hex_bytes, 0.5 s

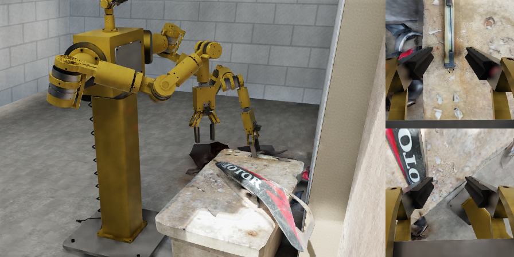R 51 666 1689, 3 100 -8, -91 0 -42, 58. L 318 861 2002, 24 97 -9, -35 0 -94, 59. Camera 886, 0 34 94, 100 0 0

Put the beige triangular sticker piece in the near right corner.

8008008008008008005737FF7FF68A800800800575
